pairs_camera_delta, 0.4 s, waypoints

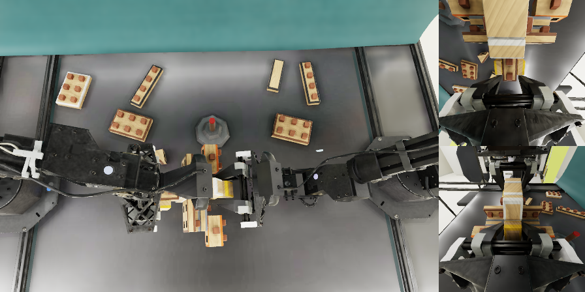R -16 96 600, -97 12 22, -5 -96 28, 30. L -145 95 568, -12 27 95, 8 96 -26, 42. Camera 704, 1 -29 -96

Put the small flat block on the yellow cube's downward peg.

R: rotation rx=+0.0 ry=-0.2 rz=+0.1 grip=-30 | L: position x=+1 y=-4 z=-14 rotation rx=+0.0 ry=-0.6 rz=+0.2 grip=+1
